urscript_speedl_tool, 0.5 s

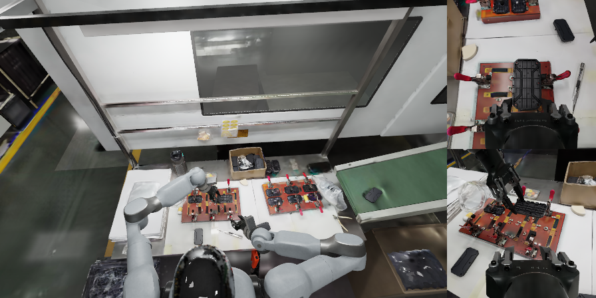R 32 1211 465, -38 69 62, 89 10 43, 50. L -61 1248 606, 40 92 1, 2 0 -100, 56. Camera 1649, -2 77 64, 100 3 0

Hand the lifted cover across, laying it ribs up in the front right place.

speedl(in_tool([-0.054, 0.005, 0.077, -0.57, -0.33, 0.33]), a=5) # right
rq_move(154) # right
speedl(in_tool([-0.014, -0.002, 0.144, 0.01, -0.05, 0.00]), a=5) # left
rq_move(155) # left
